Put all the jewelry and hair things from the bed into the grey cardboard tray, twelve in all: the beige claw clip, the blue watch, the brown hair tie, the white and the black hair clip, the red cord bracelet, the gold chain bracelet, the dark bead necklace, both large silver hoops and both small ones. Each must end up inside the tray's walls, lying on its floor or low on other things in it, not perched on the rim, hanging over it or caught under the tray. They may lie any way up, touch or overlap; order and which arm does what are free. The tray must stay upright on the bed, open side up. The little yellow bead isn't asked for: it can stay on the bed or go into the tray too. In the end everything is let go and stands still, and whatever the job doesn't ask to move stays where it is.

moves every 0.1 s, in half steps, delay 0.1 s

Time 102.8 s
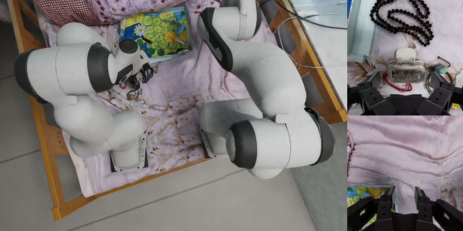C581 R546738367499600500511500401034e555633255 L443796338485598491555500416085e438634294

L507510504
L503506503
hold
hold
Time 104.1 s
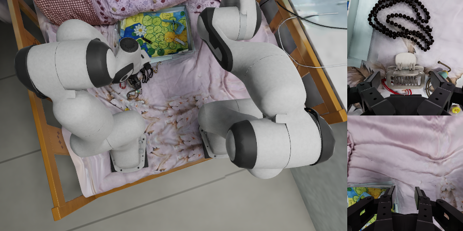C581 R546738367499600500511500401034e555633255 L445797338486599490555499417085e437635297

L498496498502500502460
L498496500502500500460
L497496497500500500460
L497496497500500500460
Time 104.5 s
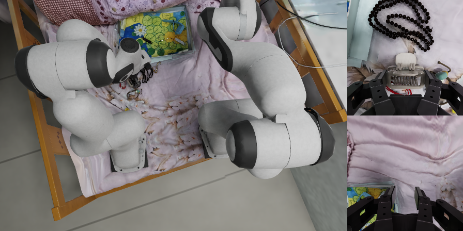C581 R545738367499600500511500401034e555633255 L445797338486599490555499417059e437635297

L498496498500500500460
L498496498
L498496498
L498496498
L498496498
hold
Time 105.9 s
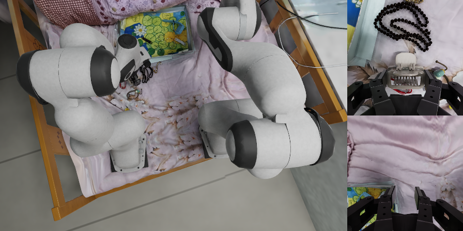C581 R545738367499600500511500401034e555633255 L445792341488599489555498417059e441633291

L497442596501514506490
L504464593499512504490
L512484595496512499490
L515498598494512499490
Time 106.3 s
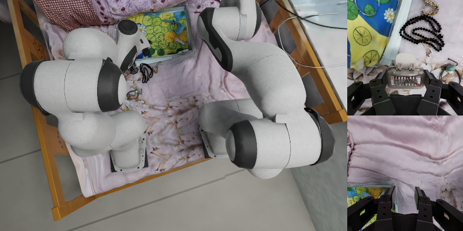C581 R545738367499600500511500401034e555633255 L444782353484599494549503413059e445631284

L518508594493510496490
L520522601493512496490
L521532607493512496490
L518538604492512498490
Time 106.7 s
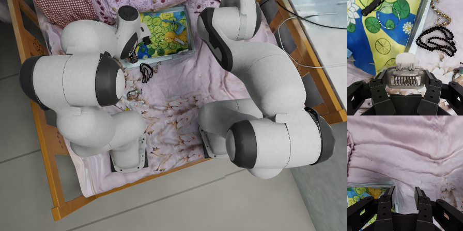C581 R545738367499600500511500401034e555633255 L445778365484599496544503410059e443632288

L513548605492512500490
L507556604492512500490
L505558597492512500490
L501554578492508500490
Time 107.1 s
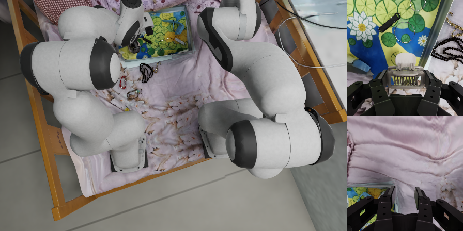C581 R545738368499600500511500401034e555633256 L447780378485599496539502408059e439636298

L499562559494508501490
L498564547495506503490
L496564536495506503490
L498562534497504503490
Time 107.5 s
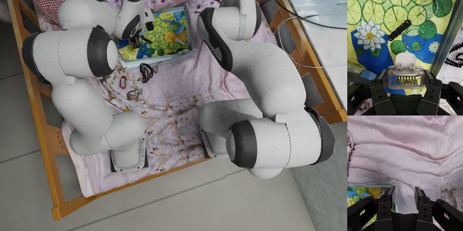C581 R545738368499600500511500401034e555633256 L447784384485599495536500407059e437640306

L499556533
L499552533
L501550533500500502490
L501550533
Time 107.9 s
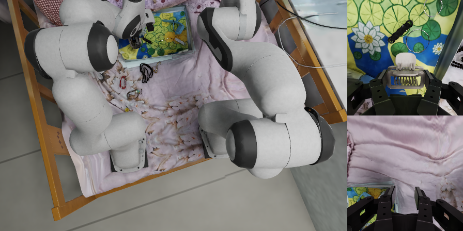C581 R545738368499600500511500401034e555633256 L447788386485599494534499406059e436643310

L501552531500500502490
L500548529
L500544527
L499540524
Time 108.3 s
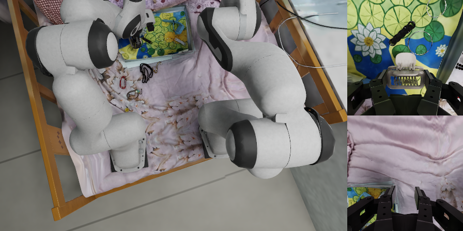C581 R545738368499600500511500401034e555633256 L447790387485599493533498406059e436644312

L499536524
L499534522
L499532522
L500532516
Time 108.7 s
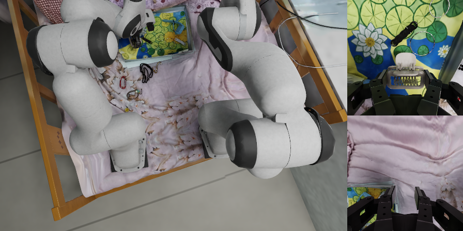C581 R545738368499600500511500401034e555633256 L447791388484599494533499406059e435645314

L502530509
L503522503
L502512498
hold
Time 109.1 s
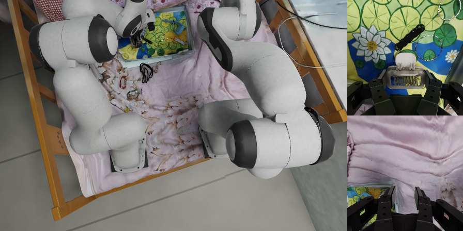C581 R545738368499600500511500401034e555633256 L447795390484598493534499406059e435648317

L498492498
L498488498
L498490498
L498490498
L497490495
L497490495
L497490495
L497492495
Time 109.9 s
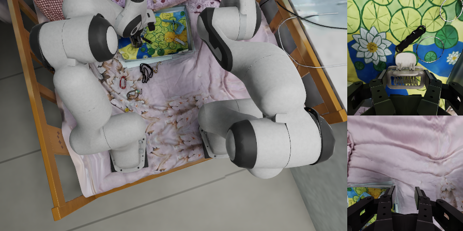C581 R545738368499600500511500401034e555633256 L447796391484599493534499406059e434649318

L497494493
L500498492
L500500490
L500500490
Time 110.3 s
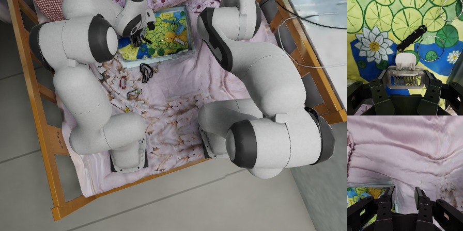C581 R545738368499600500511500401034e555633256 L447795391484599494534500406059e435648317

L499500494
hold
hold
hold
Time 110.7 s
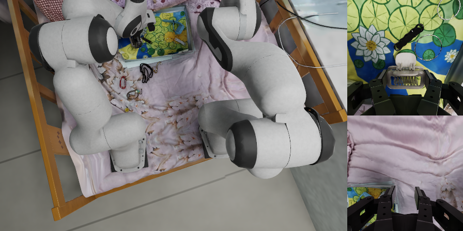C581 R545738368499600500511500401034e555633256 L447795390484598494533499406059e435648317

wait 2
L500500500500500500514
L500500500500500500511
L500498500500500500511
L500494500500500500507
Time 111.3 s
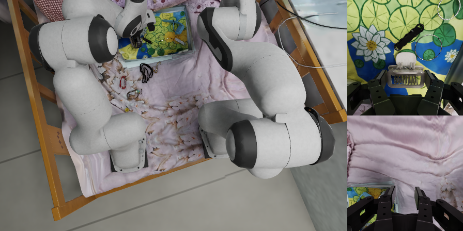C581 R545738368499600500511500401034e555633256 L447795390484598494533499406067e435648317

L501470496
L502444492
L507426452497490503500
L511414414497480505500
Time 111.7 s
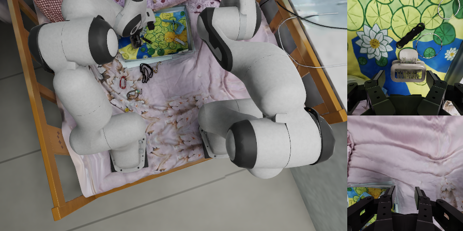C581 R545738368499600500511500401034e555633256 L447791390483598494534500406070e436646314

L513432388495476505500
L512452380497474505500
L511472379497474505500
L509488412497480503500
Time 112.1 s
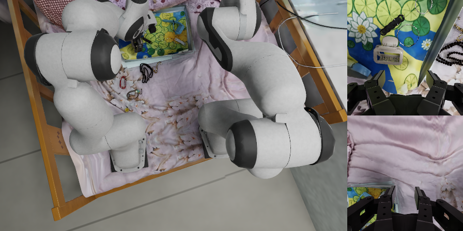C581 R545738368499600500511500401034e555633256 L448782377480598491543500410070e440638303

L512496417495482503500
L516500420498480502500
L520502410496478501500
L518500430498482502500
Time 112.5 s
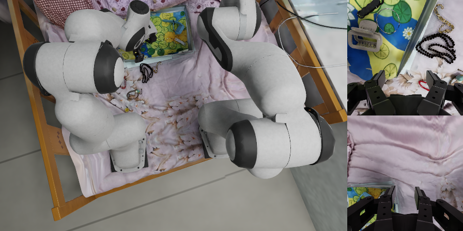C581 R545738368499600500511500401034e555633256 L448782364478597487551500414070e443634295

L517500426500482502500
L517502422500480502500
L520506412499478504500
L519504433500482502500
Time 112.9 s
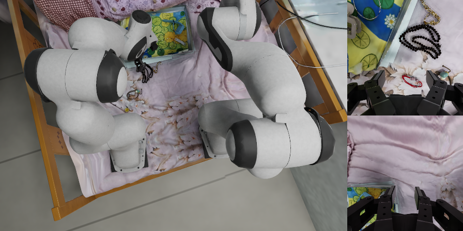C581 R545738368499600500511500401034e555633256 L449783352477596482559499419070e445633290

L520508431500482502500
L520510429500480500500
L519514424500480500500
L518512438502484500500
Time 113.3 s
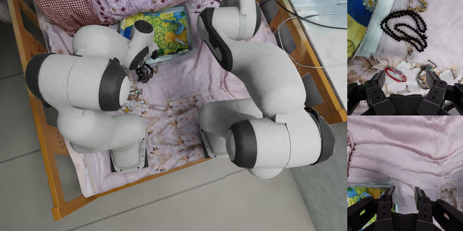C581 R545738368499600500511500401034e555633256 L450785340476595478566499425070e447631286

L518514449502486500500
L517514459504488501500
L518516467502488498500
L519516471502490498500
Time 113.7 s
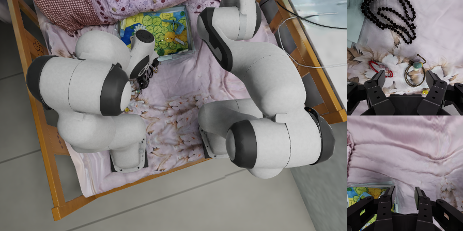C581 R545738368499600500511500401034e555633256 L451787331476594475570499429070e448631284

L517514477502492498500
L518514484502492498500
L519514488503494497500
L519514488503494497500
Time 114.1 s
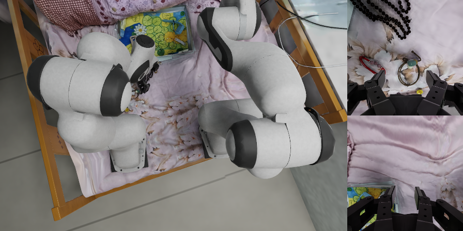C581 R545738368499600500511500401034e555633256 L451789327476594474573500432070e448631284

L519514488
L519514488
L518512494
L518510500
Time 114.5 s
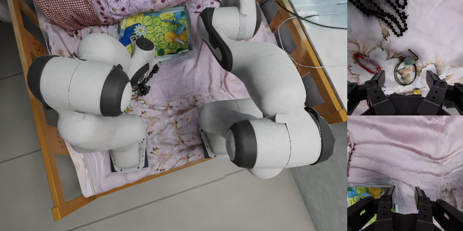C581 R545738368499600500511500401034e555633256 L451790324477594474574500433070e448631284

L518508504
L517508506
L517508506
L517508506
L516508503
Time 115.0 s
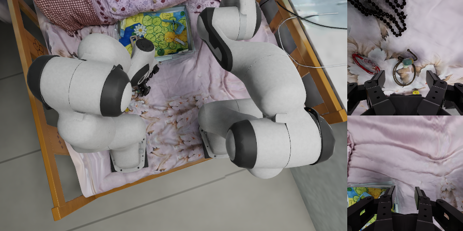C581 R545738368499600500511500401034e555633256 L452790324477594475574500433070e448631284

L512506501
L508506500
L504506499
L502506498
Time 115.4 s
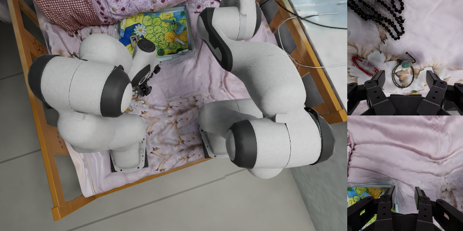C581 R545738368499600500511500401034e555633256 L453791325477594476574500433070e448631284

L502504500
hold
hold
L499500506
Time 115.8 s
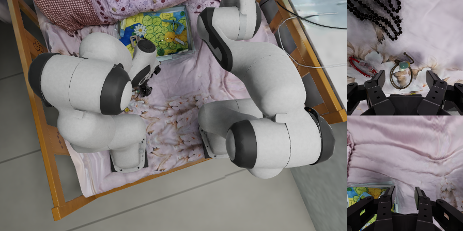C581 R545738368499600500511500401034e555633256 L453791324478594475574500433070e448631285

L499498506
L499498506
hold
hold
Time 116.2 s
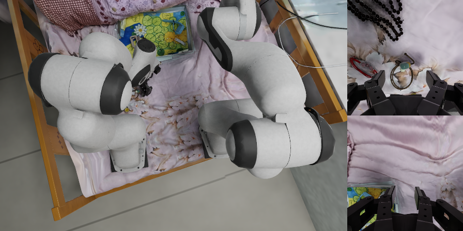C581 R545738368499600500511500401034e555633256 L453791324478594475574500433070e448631285

hold
hold
hold
L498502498498502502468
L498504498498504502468
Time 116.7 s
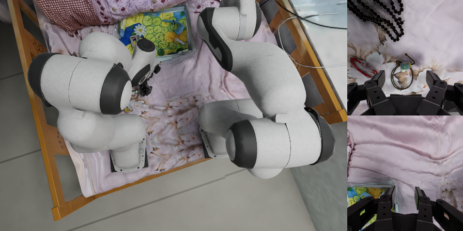C581 R545738368499600500511500401034e555633256 L453791325478594475575500433070e448631285

L497504497498506502469
L497506497498510502483
L496510499500510502500
L496514501500510502500
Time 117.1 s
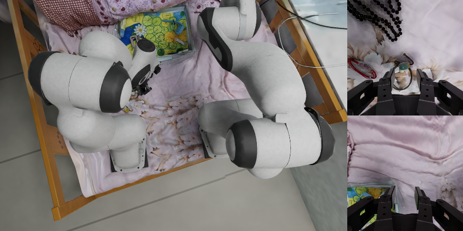C581 R545738368499600500511500401034e555633256 L454792324478594474574499433038e448632287

L495518503502506502500
L495522505
L495520505
L497518505
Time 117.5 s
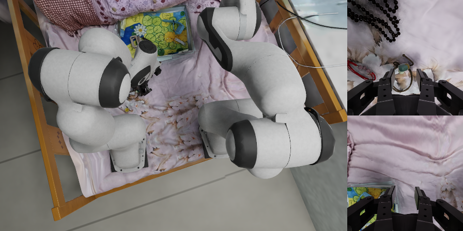C581 R545738368499600500511500401034e555633256 L453794323477594474573499431038e447632290

L497514505
L496510507
L496506507
L496504507
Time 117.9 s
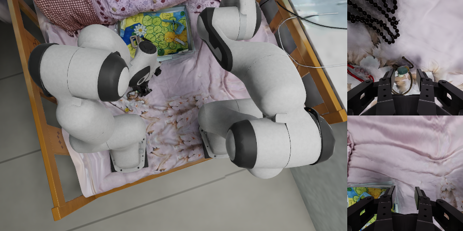C581 R545738368499600500511500401034e555633256 L453796323477594473573498432038e446633293

L496502507
L494502507
L495502503
hold
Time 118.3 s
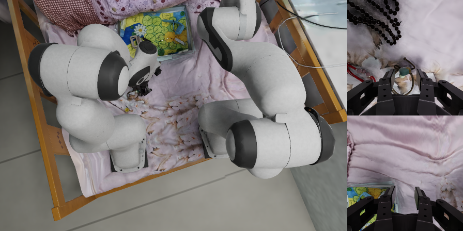C581 R545738368499600500511500401034e555633256 L453796324477594474572499431038e446634293

hold
hold
hold
hold
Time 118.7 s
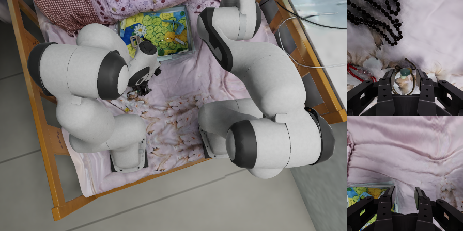C581 R545738368499600500511500401034e555633256 L453796324477594475572500431038e445634293

L500500498500500500462
L500500498500500500462
L500500498500500500463
L500500498500500500478
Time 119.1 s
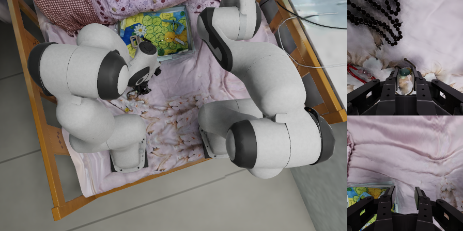C581 R545738368499600500511500401034e555633256 L453796324477594475572500431022e445634293

L500500498500500500480
L500500498500500500481
L500500498500500500481
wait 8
L500478502
L501456504
L509432535
L510408566
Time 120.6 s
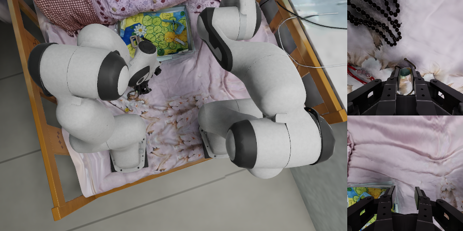C581 R545738368499600500511500401034e555633256 L454795324478594474573498432019e446633292

L510408592503506505490
L515416606503506505490
L521432597
L529448592
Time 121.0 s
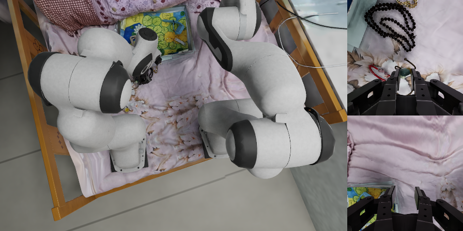C581 R545738368499600500511500401034e555633256 L454786336476594476573501432019e448632286

L533460591494502499490
L536470588493502496490
L539482593493504496490
L540490597491504496490
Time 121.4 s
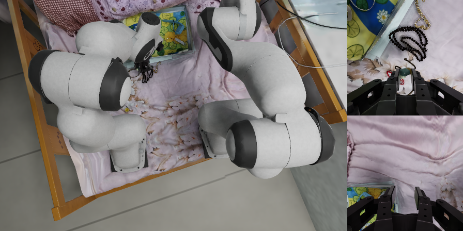C581 R545738368499600500511500401034e555633256 L456780349476595478573503432019e447632288

L536494594490504498490
L533500600492504498490
L530504603492504500490
L527504600494504501490
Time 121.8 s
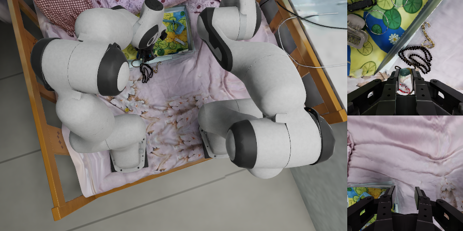C581 R545738368499600500511500401034e555633256 L460780361477595477573501431019e445636298

L527514600493502503490
L528522596495502503490
L527526590
L524518569
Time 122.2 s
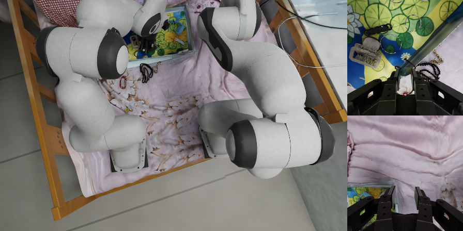C581 R545738368499600500511500401034e555633256 L462783374478595477572500431019e444641308

L519522551
L514522536
L512520529
L510516527
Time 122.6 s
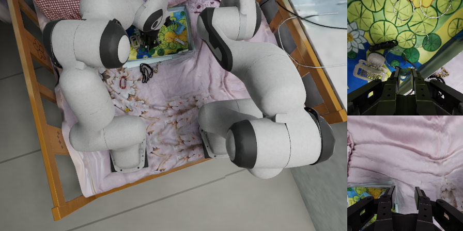C581 R545738368499600500511500401034e555633256 L464789380478594476572499431019e443647316

L512512527
L512508527
L512506527
L512504527
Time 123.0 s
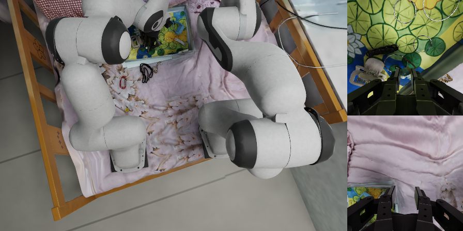C581 R545738368499600500511500401034e555633256 L464793380477594475572499431019e443650320

L514506530
L514502530
L512498527
L513492525
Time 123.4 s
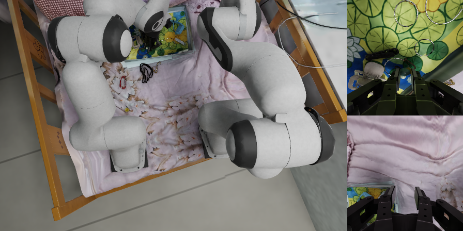C581 R545738368499600500511500401034e555633256 L464796381477594474572499431019e443651321

L511490523
L511486523
L511486523
L510488519
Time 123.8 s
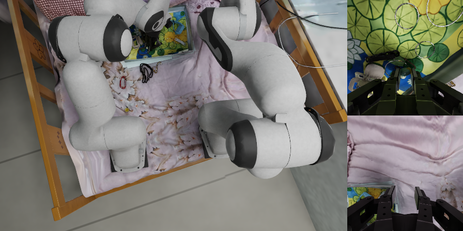C581 R545738368499600500511500401034e555633256 L465796382477594475572499431019e444652322

L506492512
L502496502
L497498497
L497500495
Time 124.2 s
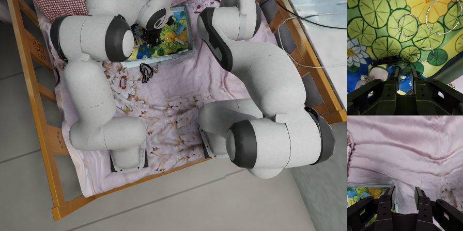C581 R545738368499600500511500401034e555633256 L466794385476594476572500430019e445652322

L497500497
hold
hold
hold
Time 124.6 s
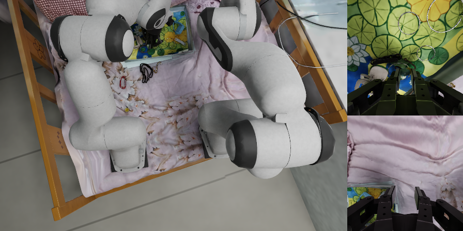C581 R545738368499600500511500401034e555633256 L466795384476594475572500430019e445652322

hold
L502498498498500498514
L502498498498500498511
L502496498498500498511
L502494498498500498505
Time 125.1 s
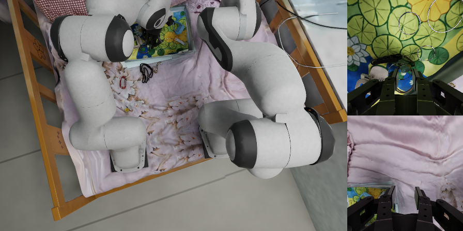C581 R545738368499600500511500401034e555633256 L465794384476594475572500430028e445652322

L496474489498496498500
L492454480501492496500
L477448456503478495500
L464444431506466493500
